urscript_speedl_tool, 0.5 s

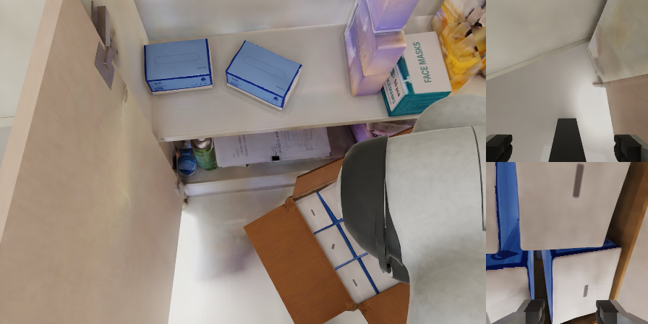R 439 863 63, 44 83 -33, 84 -26 48, 40. L -455 443 254, -1 100 0, 97 0 -26, 78. Camera 1190, 0 96 28, 100 0 0

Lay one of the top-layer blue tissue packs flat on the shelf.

speedl(in_tool([0.011, -0.005, 0.024, 0.00, 0.00, 0.00]), a=5) # right
rq_move(118) # right
speedl(in_tool([0.000, 0.000, 0.000, 0.00, 0.00, 0.00]), a=5) # left
rq_move(1) # left
